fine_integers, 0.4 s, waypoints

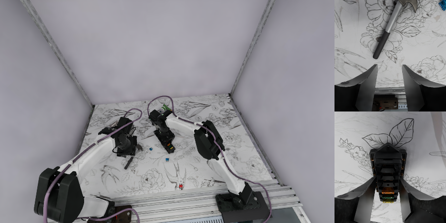R 342 4 29, 11 6 -99, 51 -86 0, 37. L 256 218 100, 27 -2 -96, -7 -100 0, 39. Camera -93 21 824, 66 -4 -75, -9 -100 -3
34153,385,2887,-29931,-8258,-1847,3705,25572,21755,10046,31026,-1060,4224,3890

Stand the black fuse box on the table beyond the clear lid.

34614,660,3602,-29835,-8088,-2318,2400,25590,21767,10072,31026,-1063,4224,3960
